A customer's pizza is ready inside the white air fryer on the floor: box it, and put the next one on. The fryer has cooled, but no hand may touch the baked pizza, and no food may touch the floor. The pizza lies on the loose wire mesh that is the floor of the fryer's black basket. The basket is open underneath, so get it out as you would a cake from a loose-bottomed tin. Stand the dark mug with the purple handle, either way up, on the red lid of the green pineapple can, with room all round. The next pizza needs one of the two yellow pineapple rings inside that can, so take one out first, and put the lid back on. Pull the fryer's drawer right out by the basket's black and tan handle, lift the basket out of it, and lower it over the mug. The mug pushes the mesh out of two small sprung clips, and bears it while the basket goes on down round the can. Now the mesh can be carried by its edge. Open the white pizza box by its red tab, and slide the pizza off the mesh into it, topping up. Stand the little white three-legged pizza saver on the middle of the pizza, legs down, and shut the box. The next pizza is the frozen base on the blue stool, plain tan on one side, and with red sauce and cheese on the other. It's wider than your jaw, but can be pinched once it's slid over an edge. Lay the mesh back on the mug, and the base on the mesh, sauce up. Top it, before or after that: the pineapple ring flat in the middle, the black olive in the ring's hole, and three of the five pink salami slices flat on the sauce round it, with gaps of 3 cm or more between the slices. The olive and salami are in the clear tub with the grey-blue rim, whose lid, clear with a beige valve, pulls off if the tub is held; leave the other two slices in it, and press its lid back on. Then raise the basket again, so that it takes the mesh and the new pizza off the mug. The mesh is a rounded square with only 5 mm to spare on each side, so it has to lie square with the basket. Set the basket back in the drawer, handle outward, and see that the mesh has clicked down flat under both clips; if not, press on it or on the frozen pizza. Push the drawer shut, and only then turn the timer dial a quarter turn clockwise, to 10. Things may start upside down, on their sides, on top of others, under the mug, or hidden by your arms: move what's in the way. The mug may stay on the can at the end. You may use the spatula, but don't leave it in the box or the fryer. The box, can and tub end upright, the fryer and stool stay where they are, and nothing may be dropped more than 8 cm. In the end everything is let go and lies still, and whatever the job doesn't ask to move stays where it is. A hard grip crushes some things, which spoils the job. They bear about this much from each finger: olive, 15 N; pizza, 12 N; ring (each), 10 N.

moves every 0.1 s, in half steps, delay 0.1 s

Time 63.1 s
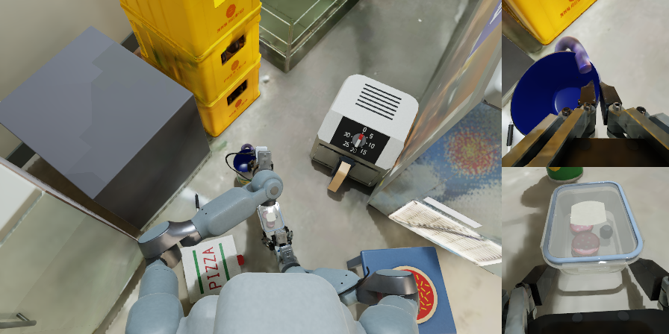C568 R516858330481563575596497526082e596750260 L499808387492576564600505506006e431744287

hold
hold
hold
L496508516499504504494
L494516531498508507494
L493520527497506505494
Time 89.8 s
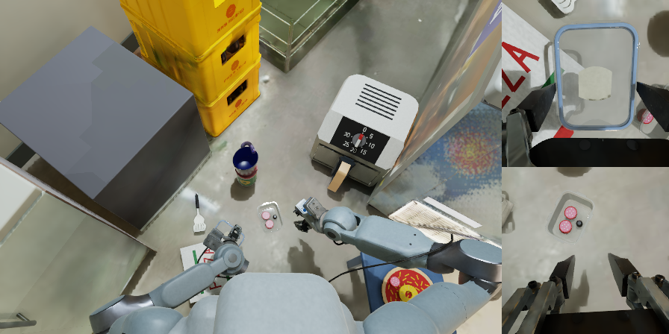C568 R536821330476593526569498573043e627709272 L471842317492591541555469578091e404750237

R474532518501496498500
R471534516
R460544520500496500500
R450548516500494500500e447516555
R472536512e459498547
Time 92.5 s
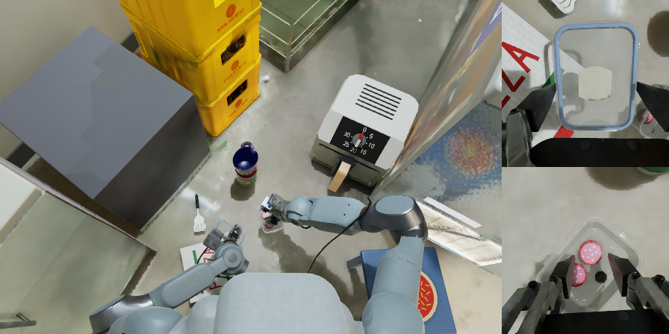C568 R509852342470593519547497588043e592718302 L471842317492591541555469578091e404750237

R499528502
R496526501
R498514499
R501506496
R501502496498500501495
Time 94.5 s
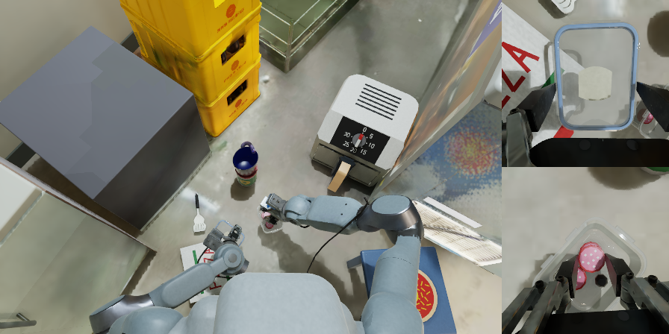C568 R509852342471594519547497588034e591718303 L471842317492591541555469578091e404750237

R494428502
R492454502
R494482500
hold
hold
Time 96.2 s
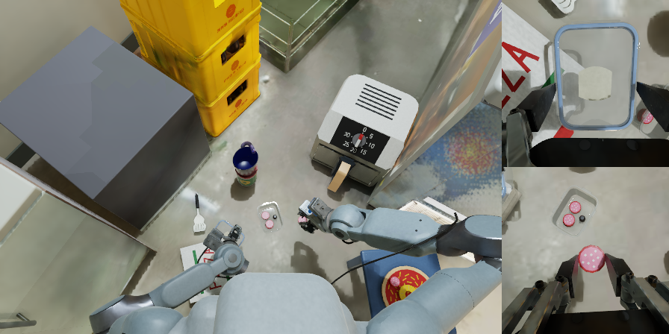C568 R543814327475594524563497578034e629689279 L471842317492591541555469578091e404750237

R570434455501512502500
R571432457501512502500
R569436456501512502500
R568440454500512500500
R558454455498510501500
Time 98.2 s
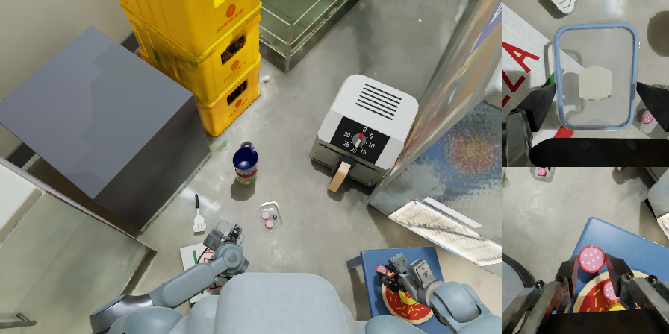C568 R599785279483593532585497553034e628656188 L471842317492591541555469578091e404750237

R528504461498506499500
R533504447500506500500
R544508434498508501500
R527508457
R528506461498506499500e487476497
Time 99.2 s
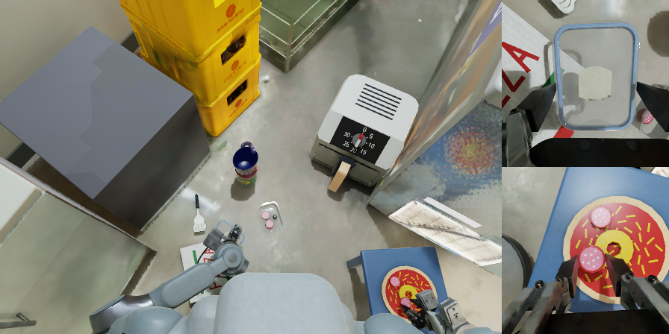C568 R614787257487594533590497543034e617643181 L471842317492591541555469578091e404750237

R526536461
R512542484
R501532502
R500524500e520512519
R502512499e513502515
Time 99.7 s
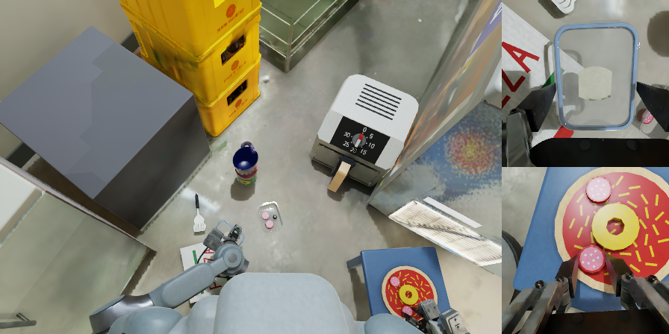C568 R618795251487594533591498541034e620646182 L471842317492591541555469578091e404750237

R501504496
R501502498499500498514
R500500500500500500508
hold
hold
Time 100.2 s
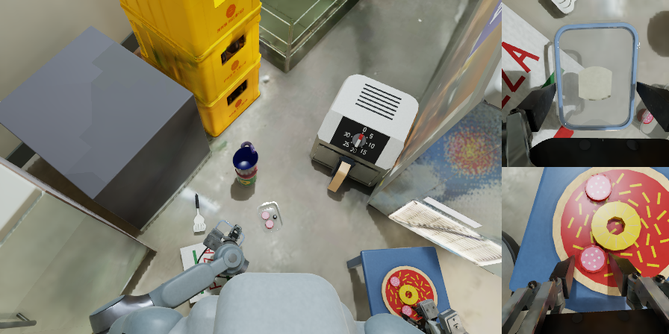C568 R617796251487594533591498541043e621646183 L471842317492591541555469578091e404750237

hold
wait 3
R500480500
R500460500
R499452498
R498452501
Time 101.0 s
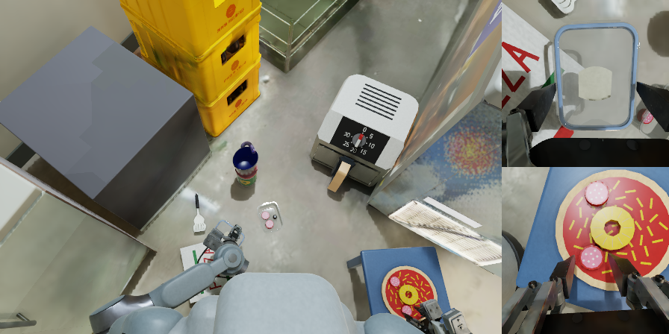C568 R618791251487594533591498541043e618643182 L471842317492591541555469578091e404750237

R498472501
R498492501
hold
hold
R480498524500498500500
R464496548500496500500
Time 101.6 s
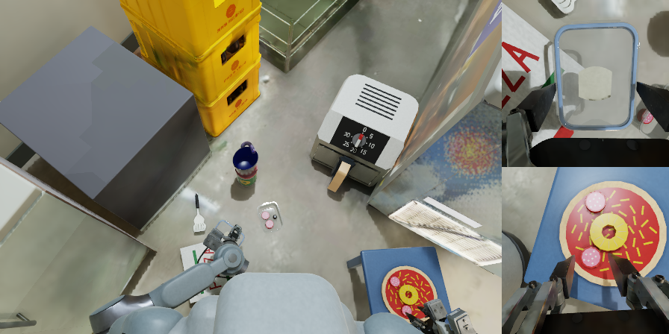C568 R618786252488594533591498541043e615640181 L471842317492591541555469578091e404750237

R453492567502494501500
R469494544
R471496544502496499500
R465496553
R453492567502494501500e534522532
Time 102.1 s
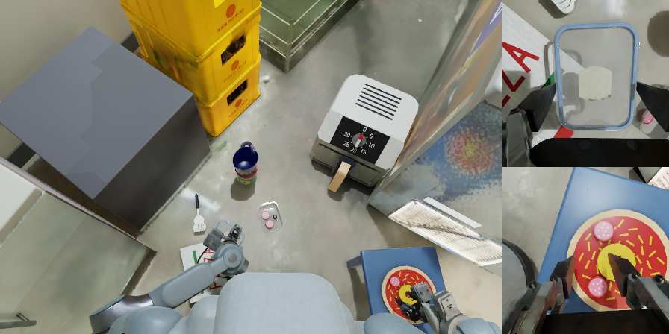C568 R610786263487594532590497543043e620644184 L471842317492591541555469578091e404750237

R468494542e524510526
R472496539500496500500
R466498549498496499500
R454492567502494501500
R471494544
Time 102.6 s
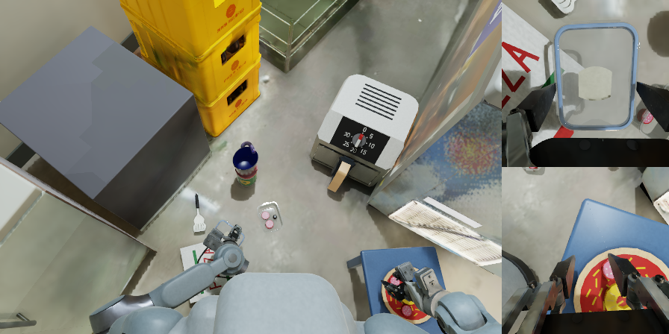C568 R601785276486594531588498547043e627649191 L471842317492591541555469578091e404750237

R472496541502496499500
R464500550e534524553
R451496564502494501500e539528566
R451504555500492500500
R454506557500494500500
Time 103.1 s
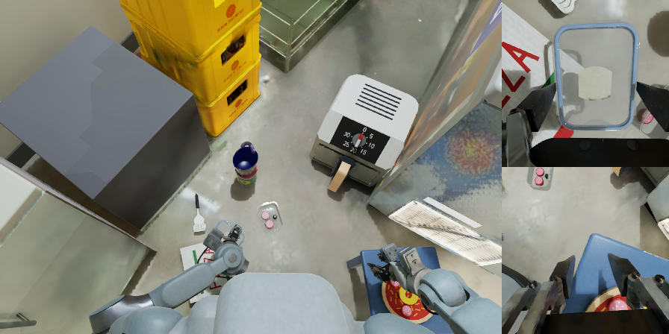C568 R591785289485594531587498549043e635657202 L471842317492591541555469578091e404750237

R453506555502494499500
R457510554502494499500
R454516550e523538581
R458516549502496499500e518536578
R455522540500494500500
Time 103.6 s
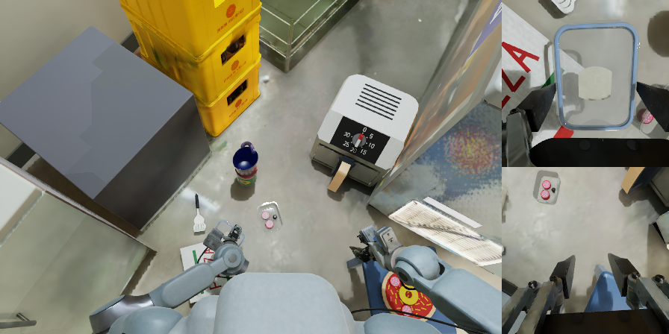C568 R579788302483593531585498553043e642668221 L471842317492591541555469578091e404750237

R453528540499494498500
R455528540
R455528538500496500500
R454532536500494500500
R456534535
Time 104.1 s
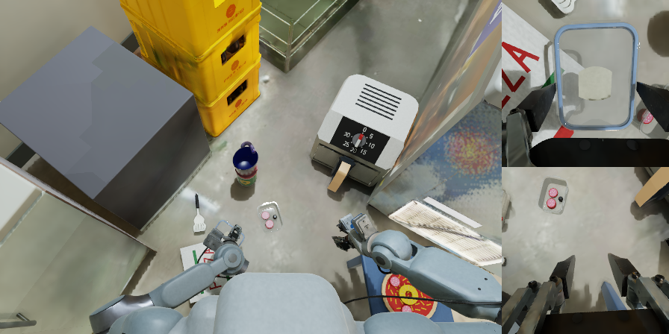C568 R566795312482594530582498557043e643680240 L471842317492591541555469578091e404750237

R454540530500496500500
R453544526500494500500
R453546524
R473528516
R473530514500496500500
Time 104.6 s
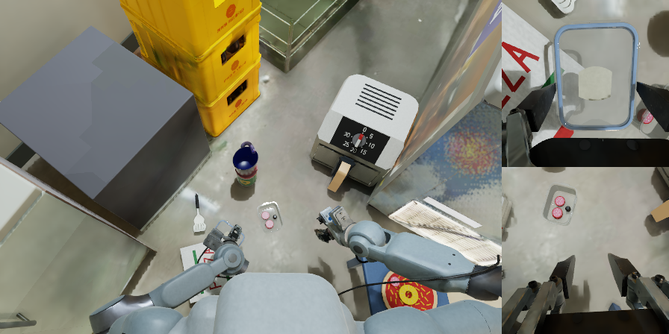C568 R554804319480593529580498560043e639692257 L471842317492591541555469578091e404750237

R464540519
R452548522499496498500e466534570
R473532514e477512552
R474528520501496498500
R463540523502496499500
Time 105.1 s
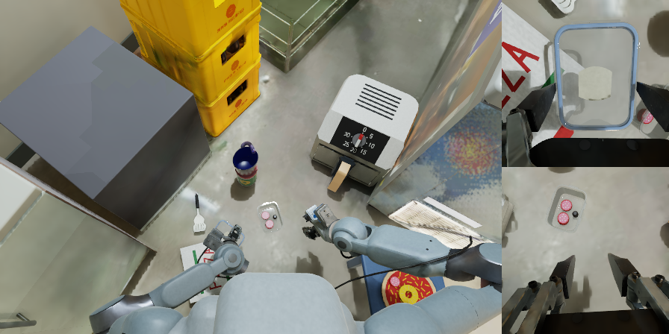C568 R544813323480594529578498563043e633699269 L471842317492591541555469578091e404750237

R451546524500496500500
R477534513e473512543
R473532516500498500500e469508544
R463540525501496498500
R453546526501494498500
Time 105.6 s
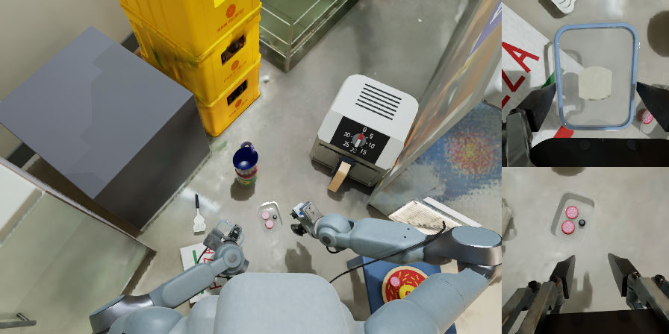C568 R534822328478594528576498565043e625705280 L471842317492591541555469578091e404750237

R474530518
R475532515500498500500
R462542521e454516542
R454544521500496500500e445518547
R477528521
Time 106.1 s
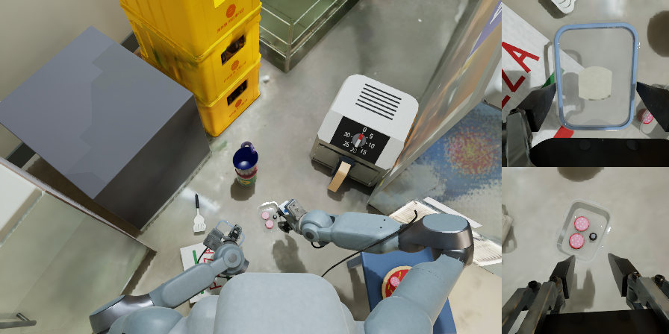C568 R523832332477593527574498568043e614711289 L471842317492591541555469578091e404750237

R483524519501498498500
R479526514
R476524509500498500500
R484520511e475500522
R489514512500498500500e477494521
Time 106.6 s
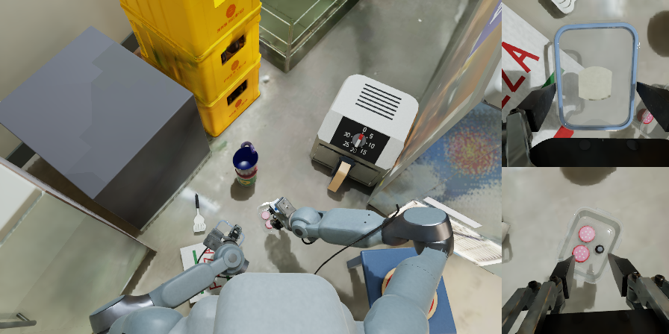C568 R516838336477593527572498569043e606715294 L471842317492591541555469578091e404750237

R493510510
R494510510
R491510507
R491510505
R491510507e483496513
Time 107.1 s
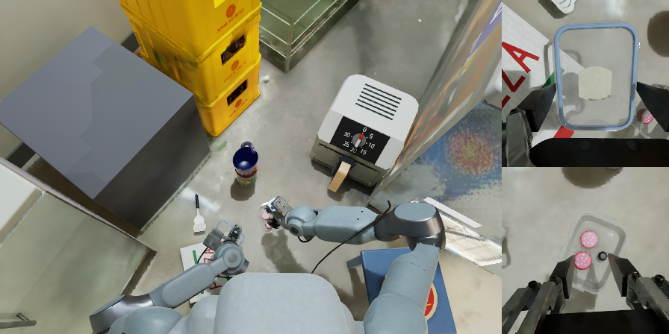C568 R514841337477594527572497570043e602716297 L471842317492591541555469578091e404750237

R493506504500498500500e485492515
R499500504
R504498505
R503500503
R501500504
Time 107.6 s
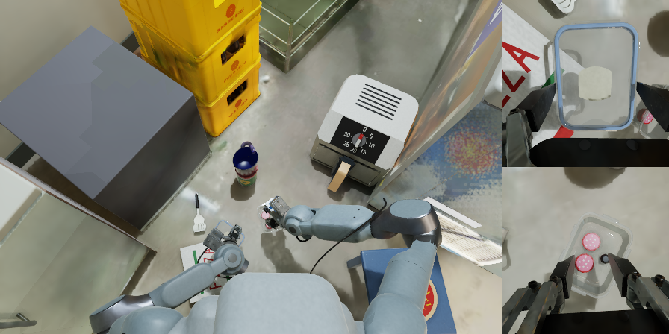C568 R513842338477594527571498570043e600715299 L471842317492591541555469578091e404750237

R501498504
hold
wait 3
R507516475
R516534452
R516532452
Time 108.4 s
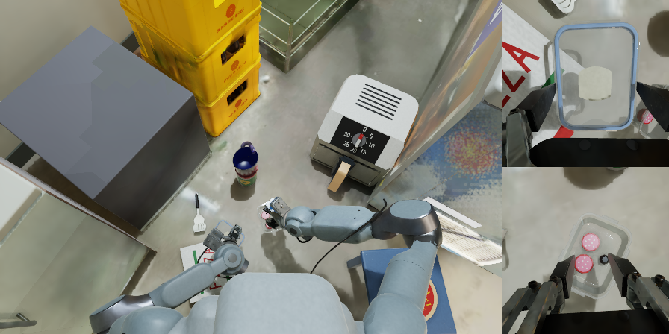C568 R513843336477593528571497570043e600716299 L471842317492591541555469578091e404750237

R504534478
R494538500
R496542499
R497534503
R498526507
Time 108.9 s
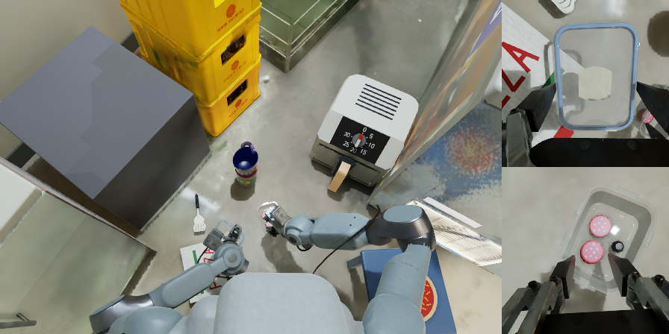C568 R513852332477593527571498571043e598721297 L471842317492591541555469578091e404750237

R497522505
R497522505
R495522505
R498514501e495514491
R501506498e504510491
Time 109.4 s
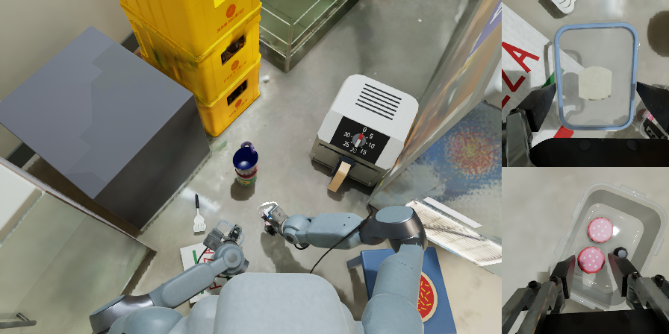C568 R512857334477593527571497571043e594724297 L471842317492591541555469578091e404750237

R503504497498500501495
R501502498500500500495
R504502499499500498494
R501502498500500500494
R499500498500500500494
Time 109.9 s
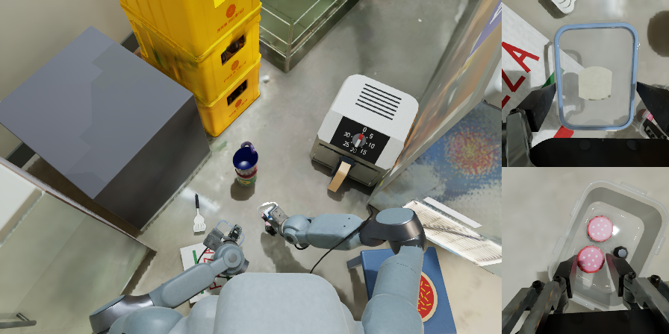C568 R512857334477594527571497571037e594725296 L471842317492591541555469578091e404750237

R501502498500500500494
R500500500500500500494
R500500500500500500495
R500500500500500500495
R500500500500500500507
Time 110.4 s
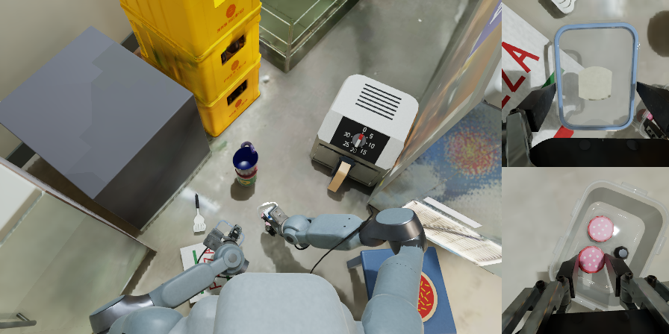C568 R512857333477593527571497571033e594725296 L471842317492591541555469578091e404750237

hold
R500488500
R500476500
R499454504
R497440505
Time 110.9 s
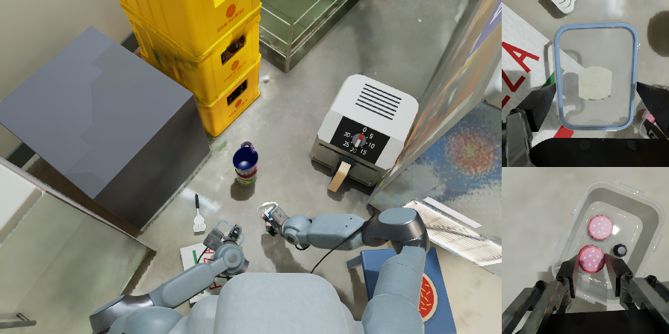C568 R513854333477594526571497571033e596723296 L471842317492591541555469578091e404750237

R495432504
R492428502
R492454502
R493482504
hold
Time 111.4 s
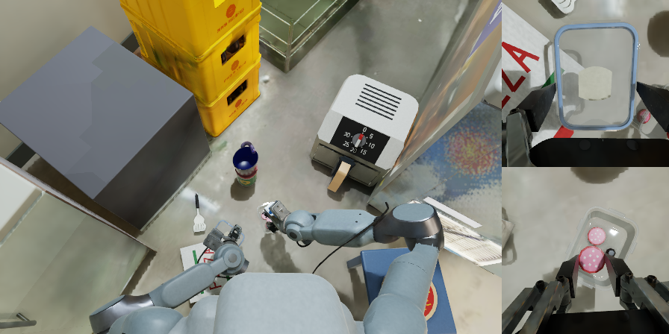C568 R512841333477593527571497571033e603715297 L471842317492591541555469578091e404750237

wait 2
R535468490500498500500
R571438480500494500500
R585424476500492500500
R575422471500490500500
R572422469501490502500
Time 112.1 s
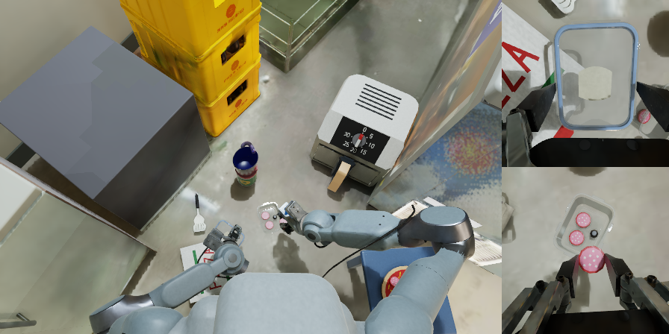C568 R527830330476594526568497573033e616705291 L471842317492591541555469578091e404750237

R575422471501492502500
R577422472500492500500
R577422472500492500500
R578422474501492502500
R578424474501492502500
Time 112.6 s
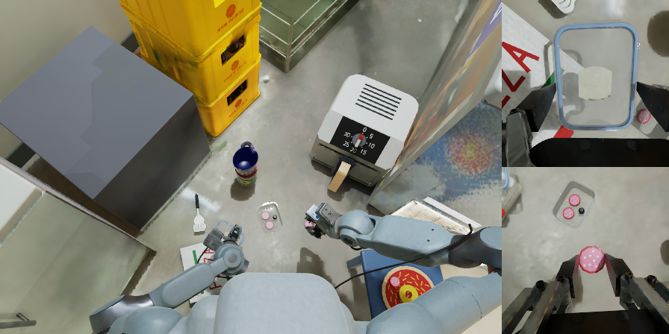C568 R548811322474594524562497579033e634687272 L471842317492591541555469578091e404750237

R580428473500494500500e542444391
R579432469500494500500e533458381
R567446473501494502500
R557458475501496502500
R554464477500496500500
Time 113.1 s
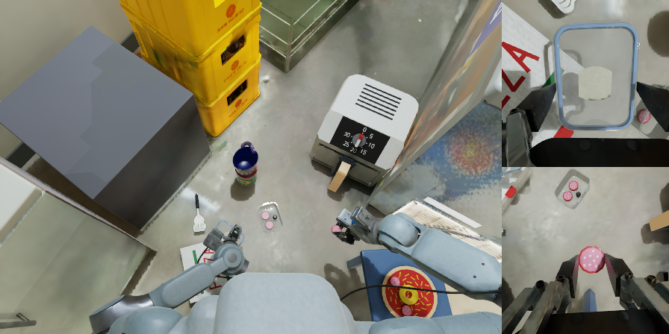C568 R568795315472594522556498583033e643676244 L471842317492591541555469578091e404750237

R553468475500496500500
R555470474502496501500
R553474475502496501500
R552478471
R556480470500496500500
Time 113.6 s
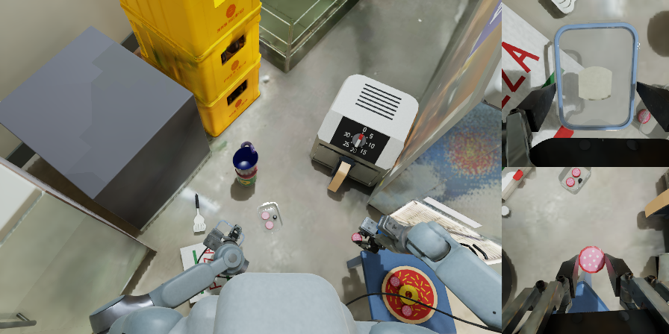C568 R582788306471594520552498585033e643676220 L471842317492591541555469578091e404750237

R557484467e485486440
R559490467502496499500e485478446
R561496458
R562496455500498500500
R537498477
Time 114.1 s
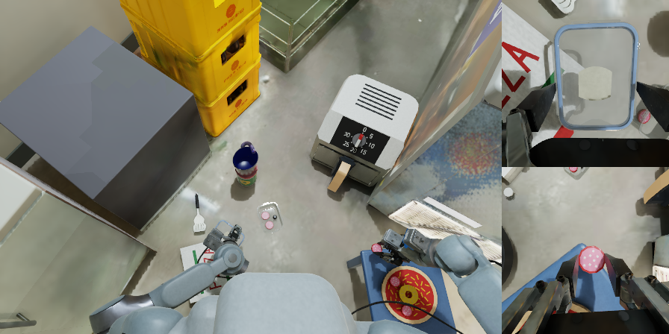C568 R597785297470593520549497587033e639674204 L471842317492591541555469578091e404750237

R539502476500498500500
R545502462500494500500
R564504453
R540502472
R539504470499498498500e492480488
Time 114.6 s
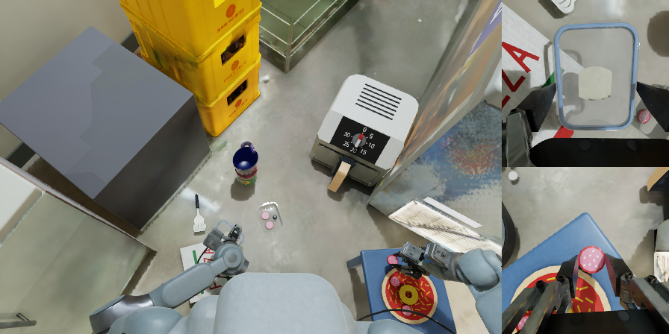C568 R608785288470593519547497588033e635671196 L471842317492591541555469578091e404750237

R547504460500494500500e490476486
R563508449
R545506469
R541504468498498499500
R547504460500494500500
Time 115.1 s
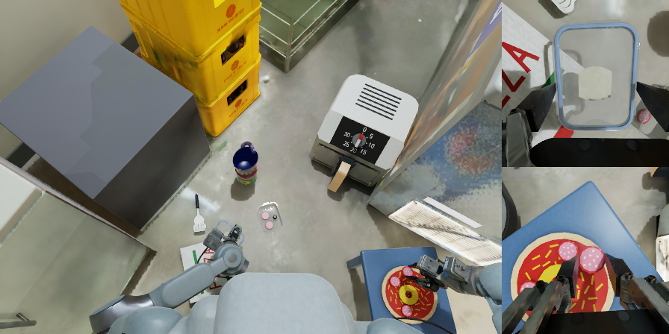C568 R618786280469593518544497590033e632668191 L471842317492591541555469578091e404750237

R561506452
R544506465498500499500
R540514466498498499500e502484506
R545520462500494500500e505484511
R543516467
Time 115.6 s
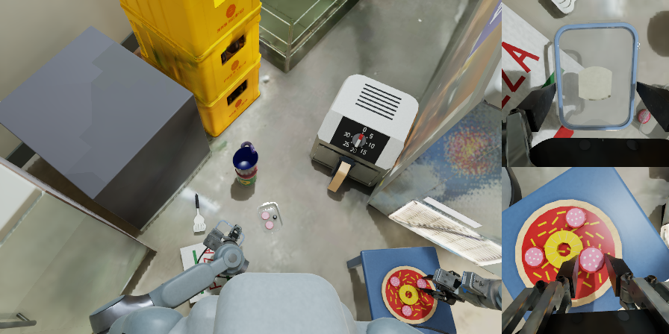C568 R629788270468593517540497591033e631665190 L471842317492591541555469578091e404750237

R522526483
R505540496
R499536498
R500524500
R500512500
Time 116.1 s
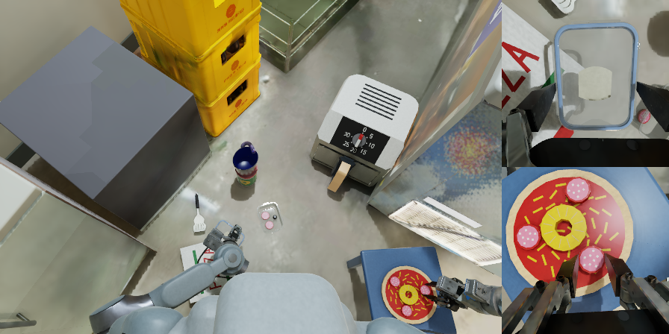C568 R633795267469594516540498591033e633666193 L471842317492591541555469578091e404750237

R500504500
R502500501500500500514
R502500501500500500509
R501500502500500500505
hold
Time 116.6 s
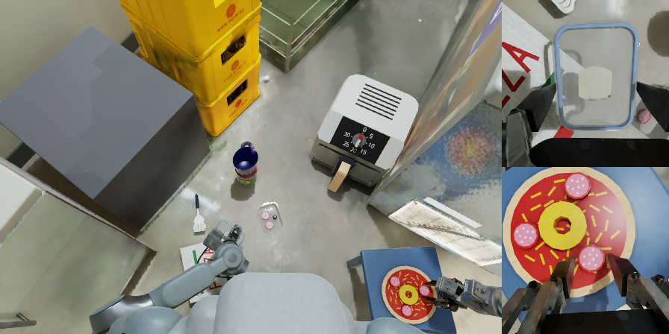C568 R634796267469594516540498591043e633666193 L471842317492591541555469578091e404750237

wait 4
R500480500
R500460500
R501452502
R500452500e487476485
R500472500e492480494
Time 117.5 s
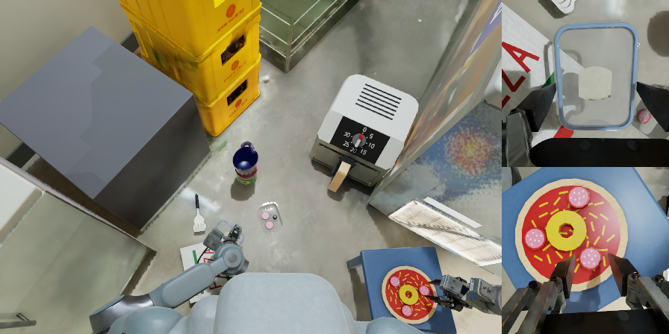C568 R633788267469594516540498591043e631664190 L471842317492591541555469578091e404750237

R501492498
hold
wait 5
R476498517501492498495
R454498536501484498495
R437496551501482498494
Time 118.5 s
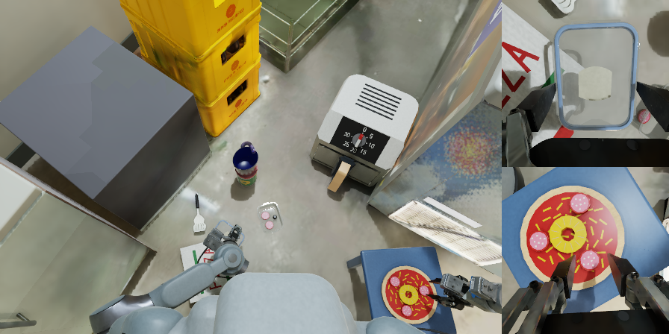C568 R631786269469594515537497593040e631662191 L471842317492591541555469578091e404750237

R441496550501482496494
R439496548503482495494
R441496548503482497494
R439496548501482498494e522504548
R441496550501482496500e523504554
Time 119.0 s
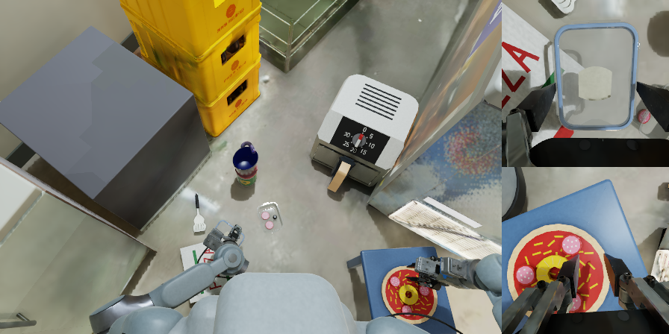C568 R616785281471595511522496597031e635665199 L471842317492591541555469578091e404750237

R440498546501480496500
R442498545501482496500
R440500546501482496500
R443500547501482498500
R442502545501484498500
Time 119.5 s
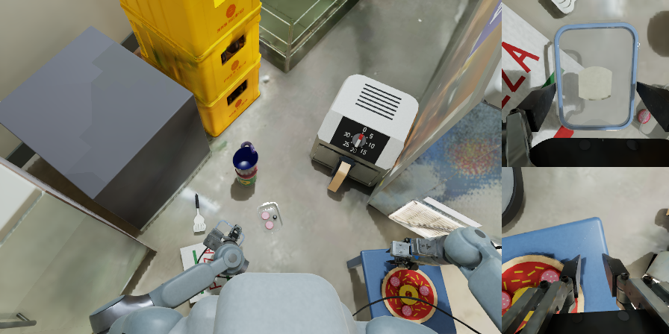C568 R601785292473596506506495600028e641668213 L471842317492591541555469578091e404750237

R445506547501486496500
R444506543501486496500
R444510543503486495500
R443514541501488498500
R446514538501488498500
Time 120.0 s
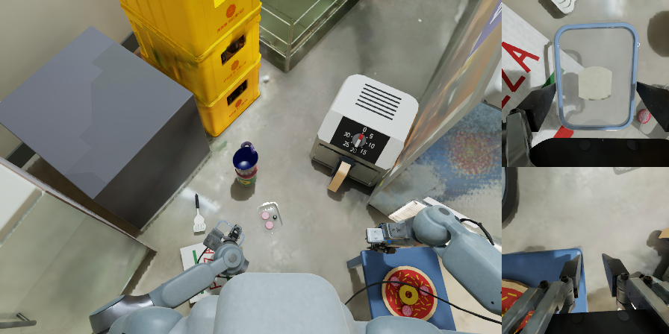C568 R587788303476597503493495600028e643675230 L471842317492591541555469578091e404750237

R451518539501490496500
R447524542501492496500
R449524539501492496500
R453528532501494496500
R451534533501494496500e483540565
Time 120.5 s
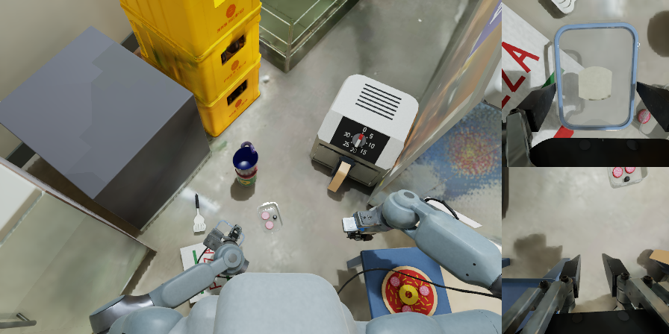C568 R573793312479598502485495599028e642682250 L471842317492591541555469578091e404750237

R452534530501494496500e480544562
R450536529499496498500
R450540531499496496500
R452542530
R454544528501498496500
